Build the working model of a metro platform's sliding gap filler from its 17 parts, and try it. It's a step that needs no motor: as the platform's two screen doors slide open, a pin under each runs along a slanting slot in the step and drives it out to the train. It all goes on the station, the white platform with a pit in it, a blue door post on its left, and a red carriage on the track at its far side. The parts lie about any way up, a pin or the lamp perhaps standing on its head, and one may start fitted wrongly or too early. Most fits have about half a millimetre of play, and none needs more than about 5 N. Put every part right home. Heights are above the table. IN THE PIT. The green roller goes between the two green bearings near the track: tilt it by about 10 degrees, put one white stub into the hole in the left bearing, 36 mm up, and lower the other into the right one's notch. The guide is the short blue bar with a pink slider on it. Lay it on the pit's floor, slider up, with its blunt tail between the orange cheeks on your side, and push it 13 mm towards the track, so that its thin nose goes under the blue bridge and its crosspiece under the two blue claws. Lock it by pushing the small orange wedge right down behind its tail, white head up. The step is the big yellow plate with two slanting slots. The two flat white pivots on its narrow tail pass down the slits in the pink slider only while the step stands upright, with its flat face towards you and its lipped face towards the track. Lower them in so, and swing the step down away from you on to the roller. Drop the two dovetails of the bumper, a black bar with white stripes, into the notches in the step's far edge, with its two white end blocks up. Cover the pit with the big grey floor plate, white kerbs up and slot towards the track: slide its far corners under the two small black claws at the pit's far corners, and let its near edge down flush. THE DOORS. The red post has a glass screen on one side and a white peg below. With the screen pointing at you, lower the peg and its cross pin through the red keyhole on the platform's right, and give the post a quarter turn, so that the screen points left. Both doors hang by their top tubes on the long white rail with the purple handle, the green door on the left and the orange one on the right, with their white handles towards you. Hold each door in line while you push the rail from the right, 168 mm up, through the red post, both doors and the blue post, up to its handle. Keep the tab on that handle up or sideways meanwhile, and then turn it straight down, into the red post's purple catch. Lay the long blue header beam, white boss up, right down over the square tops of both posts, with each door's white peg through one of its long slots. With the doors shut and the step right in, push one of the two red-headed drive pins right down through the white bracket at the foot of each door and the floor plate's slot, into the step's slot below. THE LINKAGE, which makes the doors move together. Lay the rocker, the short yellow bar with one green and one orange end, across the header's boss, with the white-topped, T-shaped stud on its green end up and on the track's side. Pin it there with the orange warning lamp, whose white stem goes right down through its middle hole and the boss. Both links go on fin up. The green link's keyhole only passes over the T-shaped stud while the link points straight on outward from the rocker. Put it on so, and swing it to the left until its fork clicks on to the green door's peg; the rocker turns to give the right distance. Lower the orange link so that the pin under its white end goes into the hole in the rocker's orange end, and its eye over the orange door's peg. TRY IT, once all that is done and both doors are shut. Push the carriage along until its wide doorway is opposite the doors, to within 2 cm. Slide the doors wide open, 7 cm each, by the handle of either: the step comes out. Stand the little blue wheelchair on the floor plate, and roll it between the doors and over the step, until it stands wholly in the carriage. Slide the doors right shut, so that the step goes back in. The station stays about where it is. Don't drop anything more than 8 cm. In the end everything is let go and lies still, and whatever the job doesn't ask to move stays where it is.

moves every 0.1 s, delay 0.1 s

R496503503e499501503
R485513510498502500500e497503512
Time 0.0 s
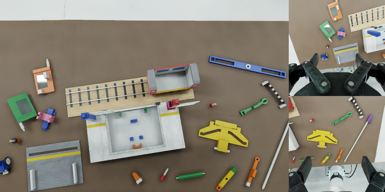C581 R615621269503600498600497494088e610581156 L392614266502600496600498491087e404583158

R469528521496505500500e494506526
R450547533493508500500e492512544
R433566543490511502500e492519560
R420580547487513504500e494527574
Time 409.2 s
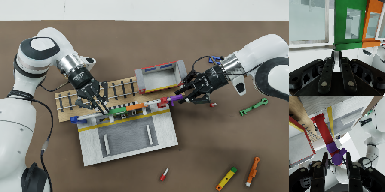C581 R534677278420544459522458412034e651634205 L473670264562503421578505562012e418630214

R500504500
R502503500
R502503500
R503502500
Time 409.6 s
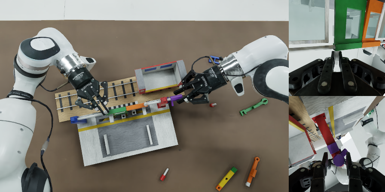C581 R533678278420544460522459412034e651634205 L473670264562503421578505562012e418630214

R502501499
hold
hold
hold
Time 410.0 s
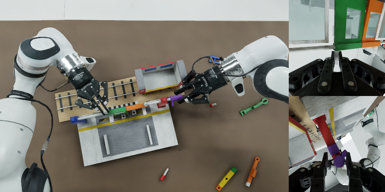C581 R534679278420545460521459411034e651633205 L473670264562503421578505562012e418630214

hold
R499499500500500500466
R500499501500500500466
R500499501500500500468
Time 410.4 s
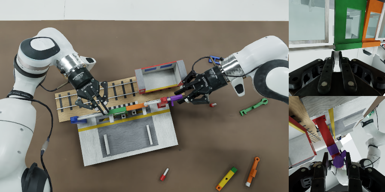C581 R534679278420545460521459411026e651633204 L473671264562503421578505562012e418630214

R500500501500500500481
R500500501500500500481
R500500501500500500481
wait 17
R500500500 L500499501501502500490
R499500499500500499490 L500500501502504500490
L500499501501502503490
R498500499 L501499500501501505490
R497500499 L501499500501498505490
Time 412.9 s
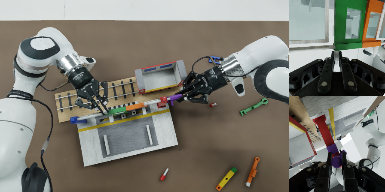C581 R534678278420545460521459411019e651633204 L473670264561503421579505561012e418630214

R496500499 L502499499501496504490
R496500498 L501499499501495502490
R495500498 L501500499502494500490
R494500498 L501500499502495498490
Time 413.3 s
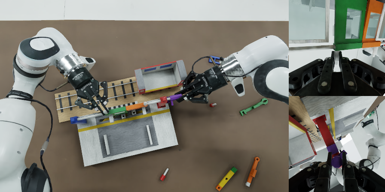C581 R534678278420545460521459411019e651633204 L473670264562504422578506563012e418629213

R494500498 L500501499503497496490
R493500498 L500501500503501496490
R493500498 L500501501502503497490
R492500498 L501500501502504499490
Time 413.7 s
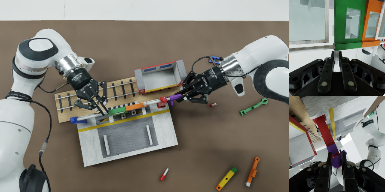C581 R534678278420546460521459411019e651633204 L473670264563503423577504563012e418629213

R491500497 L501500501501506501490
R491500497 L502499502501504504490
R490500497 L502499501500502506490
R489500497 L502499501500499505490
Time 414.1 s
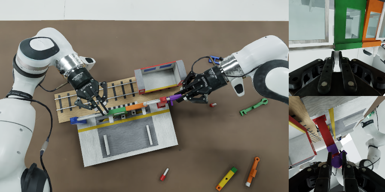C581 R533678278420546460521459411019e651633204 L473670264562504421579505562012e418629213

R489500497 L503499500500496504490
R488500497 L503500500501495501490
R488500497 L503500500502494499490
R487500496 L502501500502495497490
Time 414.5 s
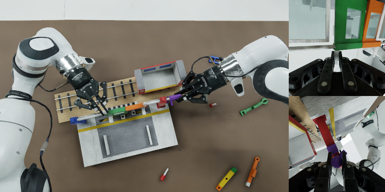C581 R533678278421546460521459411019e651633205 L472670264562504422578506562012e418629213

R487499496 L502501500503497495490
R487499496 L503501501502499498490
R487499496 L504500502502500501490
R487499496 L505500502
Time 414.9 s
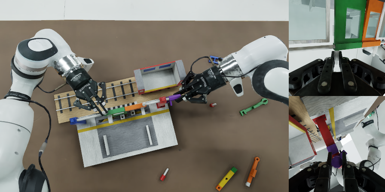C581 R533678278421546460521460411019e651633205 L472670263563503422578505563012e417628213

R487499496 L505500502
R487499496 L505500502
R487499496 L505500502
R488499496 L505500502
R489500496 L506500502
R490500496 L507500503
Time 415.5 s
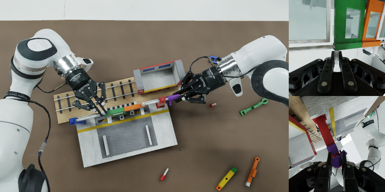C581 R532678278421546460521460411019e650633205 L471670263563503422578505563012e417628213

R491500496 L508500503
R491500496 L508500503
R491500496 L508500503
R491500496 L508500503
R491500496 L508500503
R491500496 L508500503
R491500496 L508500503
R492500496 L508500503
R492500496 L508500503
R492500496 L509500503
R492500496 L509500503
R492500496 L509500503
R496500498500500499490 L505500501503502501490
R499500499 L501500500503504502490
L502499500503503504490
R499500499 L503499500502501505490
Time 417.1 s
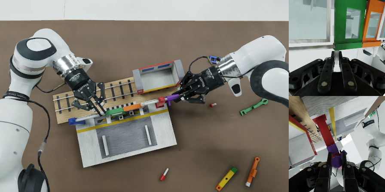C581 R531678278421546460521460411019e650633205 L470670263562504422578506562012e417628213

R499500499 L504499500502498505490
R499500499 L505499500501495504490
R499500499 L505499500502493502490
R499500499 L505500499502492499490
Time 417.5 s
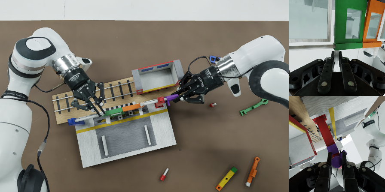C581 R530678278421546460521460411019e650633205 L470670263562505421578507562012e417627213

R499500499 L505501499503494497490
R498500498 L505501500504497495490
R498499499 L506501501503500495490
R498499499 L506501502503503496490
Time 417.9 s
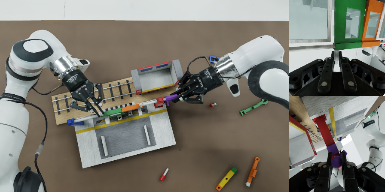C581 R530678278421547460521460411019e649633205 L469670263564504423577505564012e416625212

R498499498 L507501503502505499490
R497500498 L507500503502506502490
R496499498 L508500503501504504490
R496499498 L508499503500502506490
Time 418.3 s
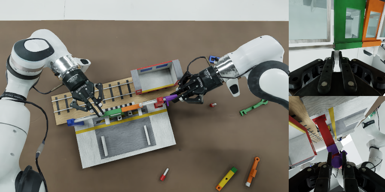C581 R530678278421547460521460411019e649632205 L469670262562505422578505562012e417626212

R495499498 L509499503500498505490
R494499498 L509499502500495504490
R494499498 L509500502501494501490
R493499497 L509500501502492499490
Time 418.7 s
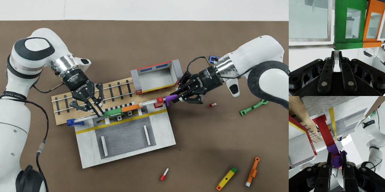C581 R530678278421547460521460411019e649632206 L469670262562505421578507562012e417627212

R493499497 L509501502503494497490
R493499497 L509502502504496495490
R493499497 L510501503503498497490
R493499497 L511501504502500500490
